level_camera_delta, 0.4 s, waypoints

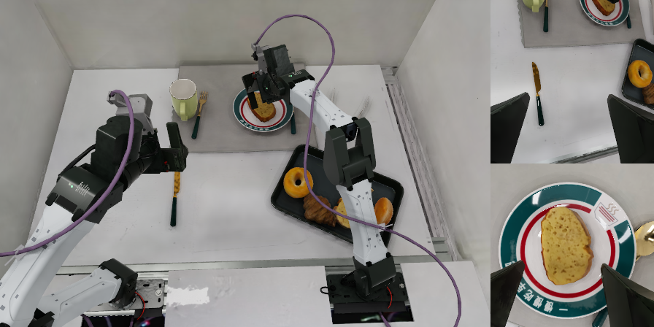R 66 881 750, -29 72 64, 91 1 41, 86. L -170 676 425, 24 50 83, 96 -24 -13, 86. Camera 975, 1 87 50, 100 -1 0

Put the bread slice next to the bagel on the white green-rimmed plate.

R500475502504502502501 L500500500
